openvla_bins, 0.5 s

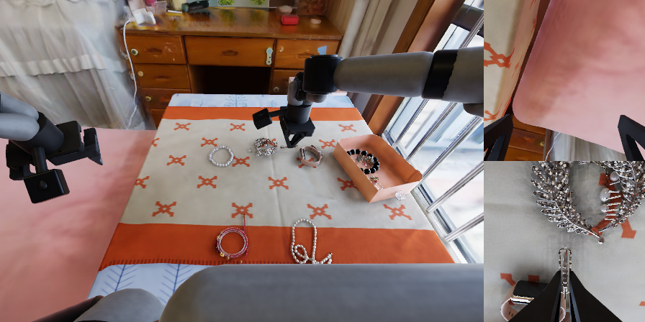R 136 -48 607, 0 68 73, -9 -73 68, 7. L -341 12 443, -11 50 86, -90 32 -30, 89. Base. Camera 438, 0 -69 -73

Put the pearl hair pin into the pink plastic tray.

130 107 110 131 128 127 3 128 128 128 128 128 128 252 128 128 128
